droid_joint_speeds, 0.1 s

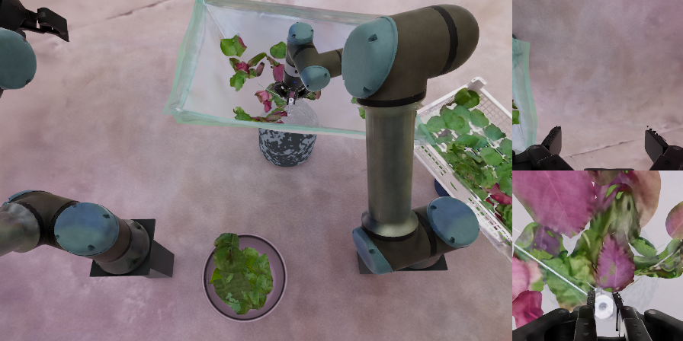R joints 106 -52 102 -140 -90 -158, 549 -109 331, 0 0 -100, -9 -100 0, 20. L joints 73 -126 112 -104 -82 -16, 375 478 803, 46 2 -89, -3 100 0, 88. Camera -185 19 1299, 42 1 -91, -1 -100 -1

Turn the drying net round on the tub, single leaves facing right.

[0.00, 0.01, 0.01, -0.02, 0.00, 0.00, 1.00, 0.00, 0.00, 0.00, 0.00, 0.00, 0.00, 0.00]
